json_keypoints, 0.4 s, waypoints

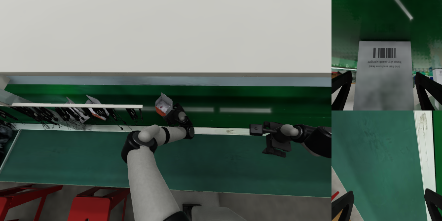R 297 -228 195, -8 3 -100, 97 -23 -8, 89. L 491 204 45, 46 59 -67, -78 62 1, 82. Camera 171 174 794, 41 6 -91, 4 -100 -4
{"right": {"points": [306.2, -232.0, 314.3, 244.1, -215.9, 199.1, 350.0, -241.0, 190.2]}, "left": {"points": [435.9, 133.5, 124.7, 451.0, 235.4, 44.9, 531.0, 171.9, 44.3]}}

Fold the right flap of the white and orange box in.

{"right": {"points": [306.2, -231.8, 314.0, 244.0, -215.8, 198.9, 349.9, -240.7, 189.9]}, "left": {"points": [436.2, 133.9, 124.4, 453.5, 234.0, 44.5, 529.0, 174.3, 44.0]}}
